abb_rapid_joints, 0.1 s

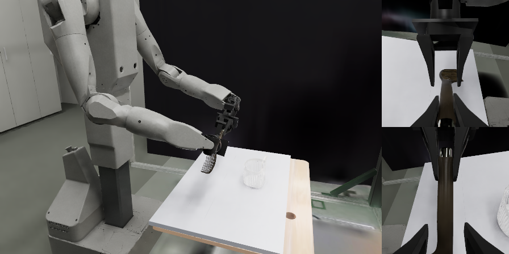R joints -20 -10 16 58 8 1 82, 573 -24 209, -9 91 -40, 98 2 -19, 39. L joints 23 22 -32 -66 9 5 72, 579 32 247, -5 -90 -43, -98 -2 17, 16. Torso joints -205. Base. Camera 844 -1145 715, -31 89 -34, 94 33 0
T_ROB_R: MoveAbsJ [-19.6,-9.7,16.0,57.6,8.1,1.5,81.7], vmax, fine, tool0;
T_ROB_R: g_MoveTo 38.7;
T_ROB_L: MoveAbsJ [22.8,21.7,-32.2,-65.8,9.0,5.0,71.6], vmax, fine, tool0;
T_ROB_L: g_MoveTo 15.7;
Set_torso [-205.0];
Set_base [0.0,0.0,0.0];

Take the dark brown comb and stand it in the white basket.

T_ROB_R: MoveAbsJ [-19.6,-9.8,16.0,57.8,8.1,1.5,81.6], vmax, fine, tool0;
T_ROB_R: g_MoveTo 45.3;
T_ROB_L: g_MoveTo 0.0;
Set_base [-0.1,0.0,0.0];
